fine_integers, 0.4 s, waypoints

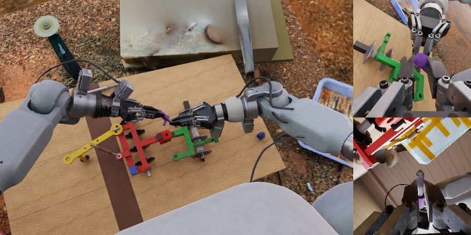R 379 -84 295, 18 98 -8, -84 19 50, 9. L 406 -56 330, -29 -85 -43, -79 -4 61, 15. Camera 101 9 1213, 30 -11 -95, -35 -94 0
37942,-8394,29502,-7873,17000,14097,865,40578,-5612,32960,17004,-11141,3168,1464

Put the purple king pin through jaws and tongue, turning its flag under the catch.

37942,-8394,29702,-7867,17026,14106,2365,40507,-5799,32960,16934,-11038,3111,0
